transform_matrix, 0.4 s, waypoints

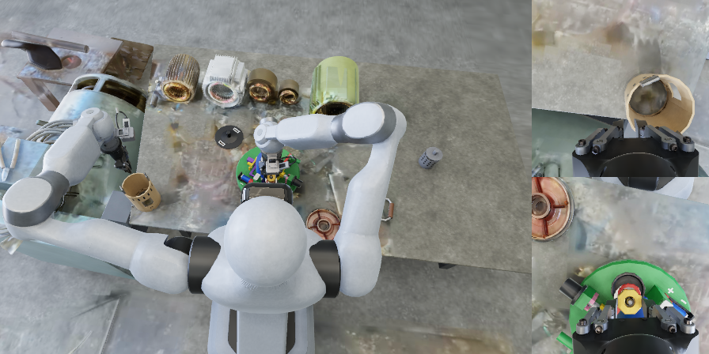R 418 -19 168, 4 -2 -100, -14 99 -3, 34. L 424 530 182, 0 0 -100, -97 -24 0, 16. Camera -170 2 1291, 46 0 -89, 2 -100 1
right matrix: -0.990 -0.136 0.041 0.418 -0.137 0.990 -0.020 -0.019 -0.038 -0.026 -0.999 0.168; gripper: 0.034
left matrix: 0.237 -0.971 -0.001 0.424 -0.971 -0.237 0.004 0.530 -0.004 0.000 -1.000 0.182; gripper: 0.016

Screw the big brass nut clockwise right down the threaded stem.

right matrix: -0.983 -0.180 0.033 0.417 -0.181 0.983 -0.011 -0.016 -0.031 -0.016 -0.999 0.165; gripper: 0.000
left matrix: 0.237 -0.972 -0.001 0.424 -0.972 -0.237 0.003 0.530 -0.004 0.000 -1.000 0.182
